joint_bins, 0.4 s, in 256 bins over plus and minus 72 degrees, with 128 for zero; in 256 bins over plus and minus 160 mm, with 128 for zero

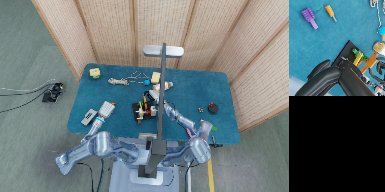R joints 43 -115 53 -77 -25 22 -66, 447 53 122, -24 88 -40, 96 29 7, 49, tips -35 94 119, -52 131 136, -52 87 95, -55 85 65, -70 83 53. L joints 19 -90 -42 -91 -39 -55 197, 323 287 179, 37 -35 -86, 73 -47 50, 25, tips 21 100 115, 44 117 137, 38 76 82, 48 74 63, 62 70 51. Camera -155 32 1297, 47 2 -88, 8 -100 2

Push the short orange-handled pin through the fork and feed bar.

127 125 130 132 124 125 129 0 128 128 128 128 128 128 128 128 128 128 128 128 128 128 128 128 128 128 128 128 128 128 81 128 128 128 128 128 128 128 128 128 128 128 128 128 128 128
